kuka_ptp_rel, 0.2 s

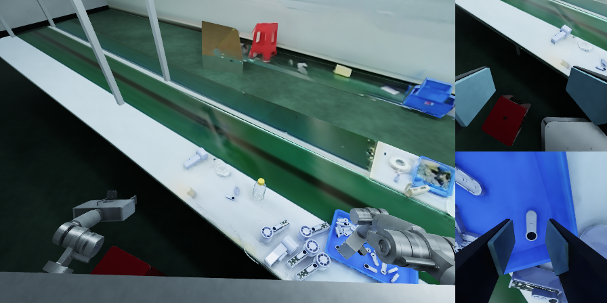R joints 143 -89 96 -10 -6 -43 -39, 390 -475 47, -1 0 -100, -63 77 1, 36. L joints -78 -90 107 -105 19 51 -24, 468 404 257, 72 1 -70, 4 -100 2, 82. Torso joints 266. Base. Camera 71 -1 974, 67 2 -74, 3 -100 0

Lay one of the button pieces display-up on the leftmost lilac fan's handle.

R: PTP_REL {A1 0.30, A2 0.13, A3 1.10, A4 -0.27, A5 -1.07, A6 -0.04, A7 0.10}
R: GRIP(34.2)
L: PTP_REL {A1 0.00, A2 0.08, A3 0.14, A4 -0.67, A5 -0.10, A6 0.66, A7 0.08}
SET_torso({t1 -3.3})
